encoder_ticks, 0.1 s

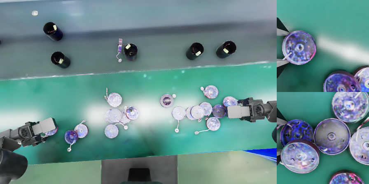R joints -10 -93 48 -118 0 24 47, 271 -446 17, 0 -2 -100, 100 6 0, 45. L joints 64 59 28 -137 -21 48 -62, 176 427 17, 0 0 -100, -93 -38 0, 45. Camera 266 4 866, 10 0 -99, 0 -100 0
1931,987,2600,701,2054,2318,2585,45,2772,2717,2364,493,1813,2590,1339,45

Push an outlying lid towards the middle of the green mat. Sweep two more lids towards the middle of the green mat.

1926,1037,2597,609,2091,2436,2618,44,2649,2769,2193,414,1821,2773,1371,44
